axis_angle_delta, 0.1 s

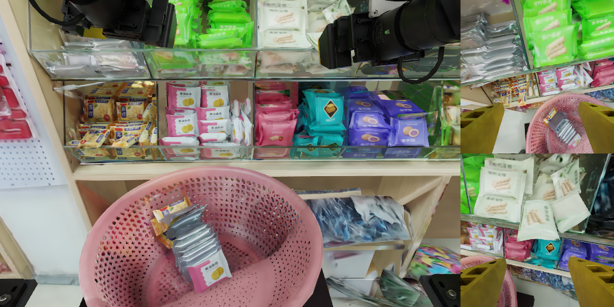R 240 -198 286, 89 17 -43, 20 -98 4, 70. L 232 138 315, 80 -5 -60, -14 -98 -10, 87. Camera -247 -9 416, 84 0 -55, 0 -100 -1

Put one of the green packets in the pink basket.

right position: 0.5 -0.1 1.0; rotation: 0.53 -0.62 -0.58 3.5; gripper: 7.0
left position: 4.0 -3.8 1.8; rotation: -0.25 -0.77 0.59 14.4; gripper: 8.6
